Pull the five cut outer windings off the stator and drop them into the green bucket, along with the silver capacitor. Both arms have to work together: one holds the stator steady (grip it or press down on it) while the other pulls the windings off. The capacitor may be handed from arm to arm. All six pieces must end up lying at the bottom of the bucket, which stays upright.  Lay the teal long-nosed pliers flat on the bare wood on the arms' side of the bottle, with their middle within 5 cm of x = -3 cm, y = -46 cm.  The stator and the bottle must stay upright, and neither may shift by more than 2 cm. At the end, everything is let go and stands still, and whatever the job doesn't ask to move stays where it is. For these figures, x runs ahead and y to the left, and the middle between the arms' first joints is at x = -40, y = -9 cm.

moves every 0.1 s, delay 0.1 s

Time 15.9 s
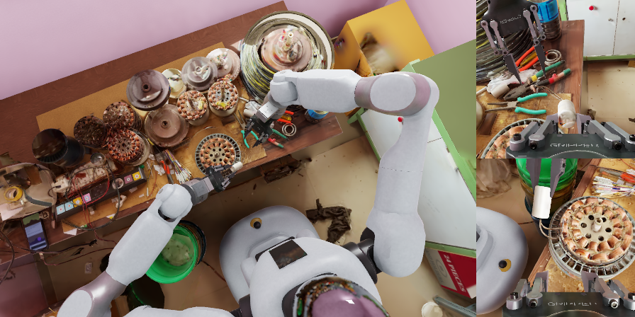C581 R507794311463585463428499569041e591667312 L495788288558570542545515412023e402713183

L499496492501504501490e498490497
L500498492501504502490
L501498493501504501490
L500498493501504501490
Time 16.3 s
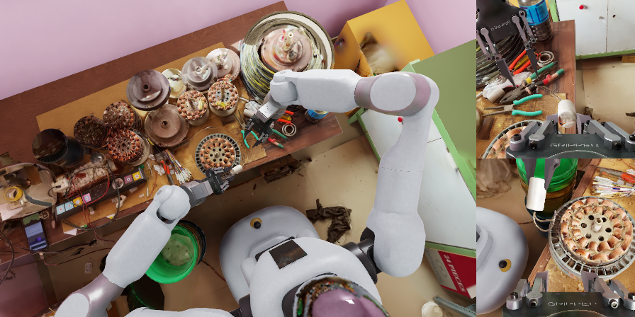C581 R507794311463585463428499569041e591667312 L495786285559570540540518410023e401710182

L499498493501503501490
L500499494500502501490
L501501496
L500501498
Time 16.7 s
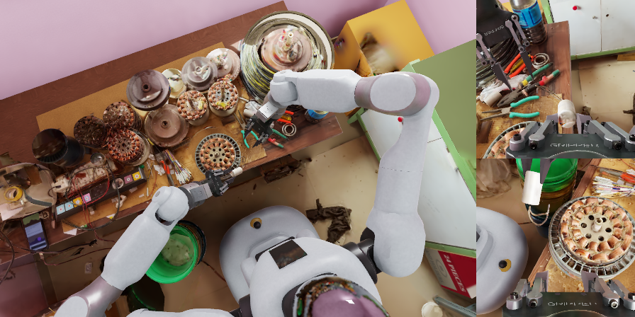C581 R507794311463585463428499569041e591667312 L495785283559570539536519409023e401709181

L500502498
L500502498
L500502498
L500501499
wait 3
L496506498500500501490e500500498
L484520492499500505490e500498495
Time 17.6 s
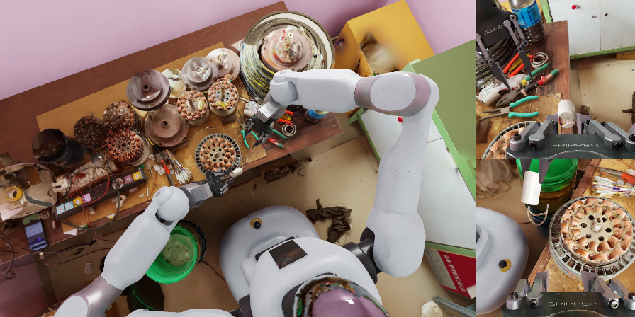C581 R507794311463585463428499569041e591667312 L495785283559571538536519409023e401709181

L469538483497500509490e500496490
L455554473495500512490e500495486
L443565460493501515490e500494482
L434572446491502518490e500493479
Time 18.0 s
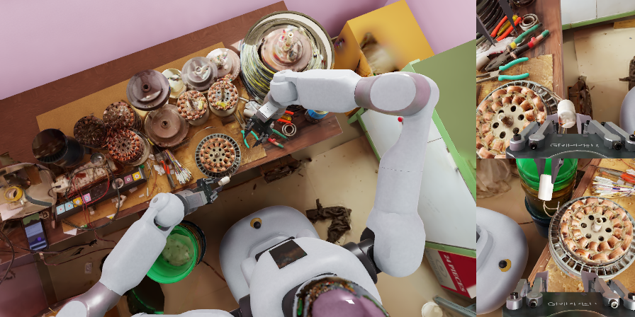C581 R507794311463585463428499569041e591667312 L480803274548581534532520407023e401708177

L429573432489504519490e501492478
L427570419487505519490e502491477
L428563411486506518490e502491476
L434553405486508516490e503491477
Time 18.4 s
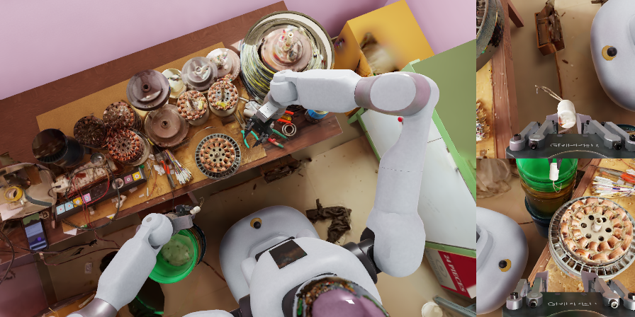C581 R507794311463585463428499569041e591667312 L451832245524596518520513403023e401704168

L441543405486508515490e503491479
L450532411487508512490e504492481
L460522424489507509490e503493485
L470514441491505507490e503494489
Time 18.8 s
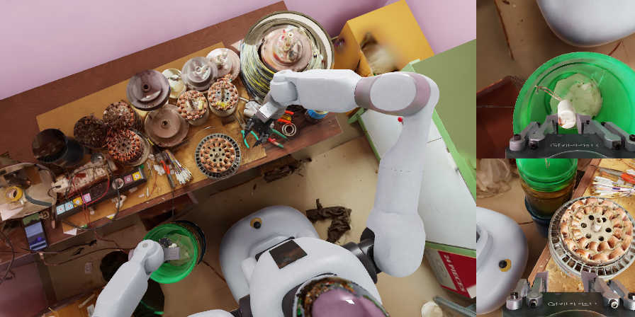C581 R507794311463585463428499569041e591667312 L427848209504600498506498400023e403701160

L484508465494503504490e502497494
L494503487e501499497
L498501497
L498500501
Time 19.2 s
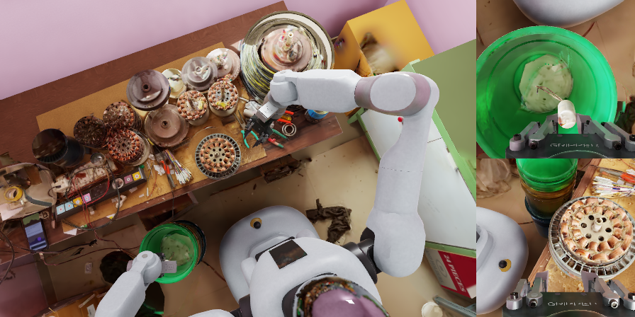C581 R507794311463585463428499569041e591667312 L421851196499600491502491400023e403700157

hold
hold
hold
hold
hold
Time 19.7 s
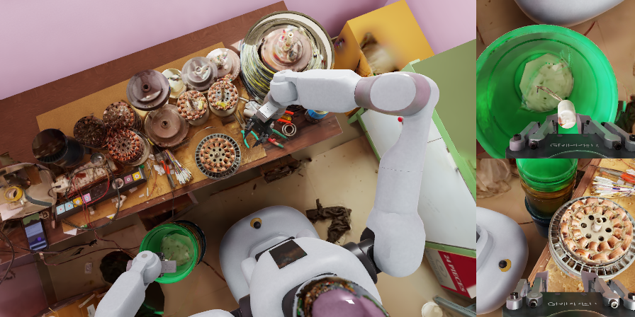C581 R507794311463585463428499569041e591667312 L421851196499600491502491400023e403700157

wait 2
R493501501504495503460 L500500500500500499514
R486502502508490506460 L500500500500500499510
R483502501509488508470 L505492511501500499507
R482502500509487509489 L511485522501501498500
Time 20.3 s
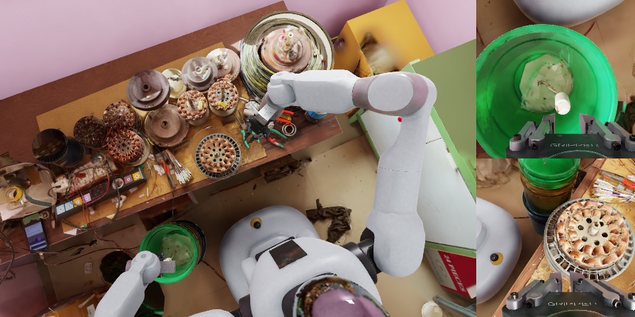C581 R503795312462586466422490562006e589667312 L421850196499600491502491400032e403700157

R485503500508489507500 L516481530501502498500
R488503499506492505500 L517481531501502498500
R489503499505492505500 L517481531501502497500
R493502499503495504500 L511487521
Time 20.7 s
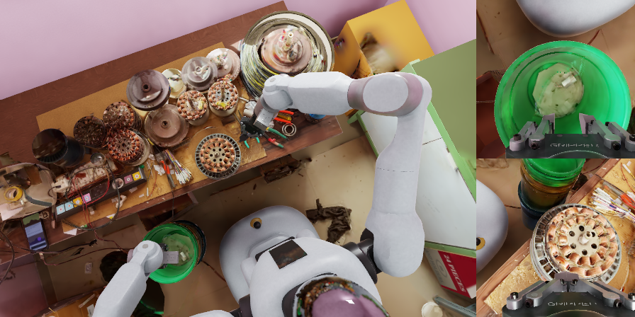C581 R498796313458586470415476547000e587667312 L426843207502600491500491400032e403700159

R492502500504495504500 L511487521501502498500
R490502501505493505500 L514484523501502497500
R489503499505492505500 L516480532502502497500
R493503500504495503500 L512487520
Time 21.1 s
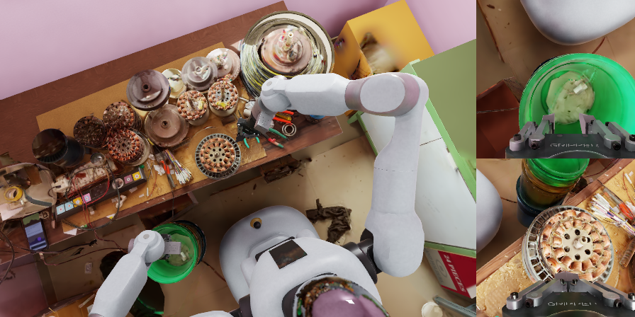C581 R495797313456585471413467537000e586667312 L431837216505600492498492400032e402700162

R492502501504495503500 L511487520501502499500
R490502502505493505500 L513484523500502498500
R488503501505492506500 L516480532502502497500
R492503502504496503500 L510487521
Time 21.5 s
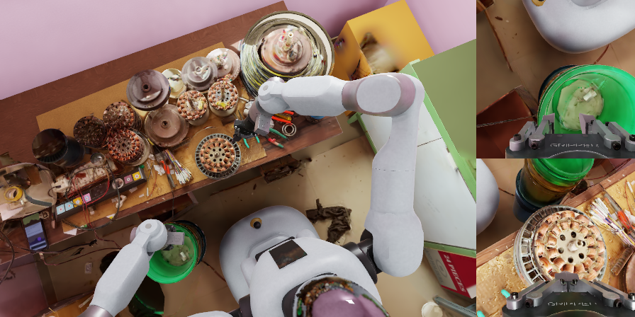C581 R491797313454584473412460525000e584668313 L436831225507599493495493400032e401700166

R492502501504496503500 L510487519500502499500
R489502501505493505500 L513484523500502498500
R489503500505492506500 L514480532502502498500
R492503501504495503500 L509487519
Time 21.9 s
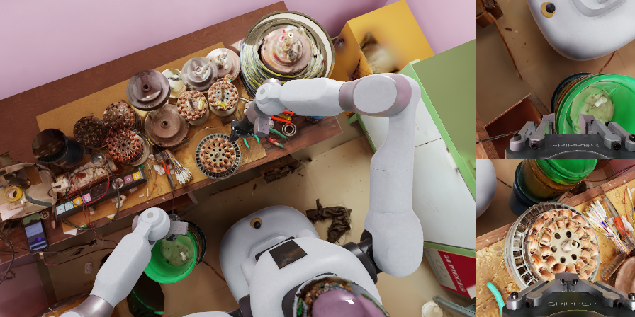C581 R488798314451583474413453514000e582669313 L441825235510599493492494400032e400701172

R492503502504495503500 L509487520501501498500
R489503502505493505500 L512484523500501498500
R489504502505493506500 L513481531501502498500
R492502501504495504500 L509488520
